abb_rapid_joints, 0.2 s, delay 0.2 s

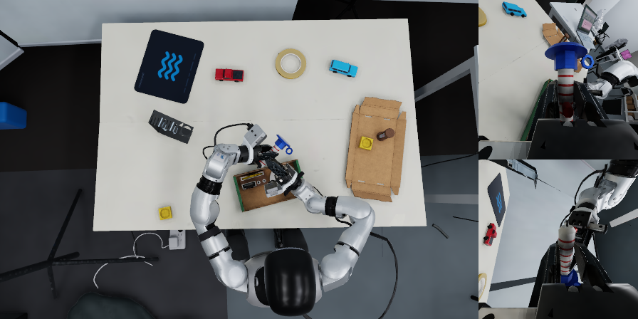R joints -72 -48 95 -15 -27 42 -46, 331 21 210, 61 71 36, -48 -3 88, 22. L joints -93 43 -45 36 -72 71 -45, 353 1 220, 9 -87 -49, -71 -40 58, 22. Camera 224 109 1222, 11 0 -99, -4 -100 0
T_ROB_R: MoveAbsJ [-71.6,-48.1,95.4,-14.7,-27.2,41.6,-46.2], vmax, fine, tool0;
T_ROB_R: g_MoveTo 22.0;
T_ROB_L: MoveAbsJ [-93.4,42.6,-44.6,36.4,-72.4,70.9,-44.7], vmax, fine, tool0;
T_ROB_L: g_MoveTo 21.6;

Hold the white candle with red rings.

T_ROB_R: MoveAbsJ [-71.6,-48.5,95.3,-15.1,-27.2,41.4,-46.0], vmax, fine, tool0;
T_ROB_R: g_MoveTo 0.0;
T_ROB_L: MoveAbsJ [-93.7,42.4,-44.9,36.8,-72.1,70.8,-45.2], vmax, fine, tool0;
T_ROB_L: g_MoveTo 34.7;
